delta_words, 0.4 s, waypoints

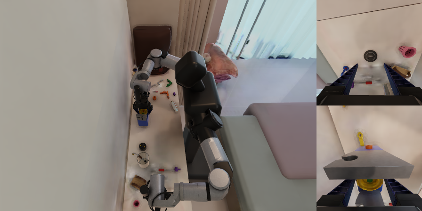R -111 1032 714, 0 100 0, 100 0 -8, 76. L -5 1061 152, 0 100 0, -100 0 6, 84. Camera 1118, 0 79 61, 100 0 0

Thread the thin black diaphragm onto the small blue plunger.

R right 19 up 3 near 15 ccw 2 close 41 L right 0 tipaway 0 open 1
